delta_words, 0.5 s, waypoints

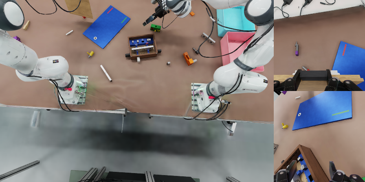R 72 898 727, -70 70 -14, 40 55 73, 65. L -434 774 884, 15 89 43, 96 -3 -28, 51. Camera 1035, 0 98 22, 100 0 0

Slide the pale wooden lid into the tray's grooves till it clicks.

R left 16 up 20 away 23 tipnear 12 cw 7 tipleft 12 close 1 L right 93 up 8 near 9 tipaway 5 cw 17 tipright 1 close 40
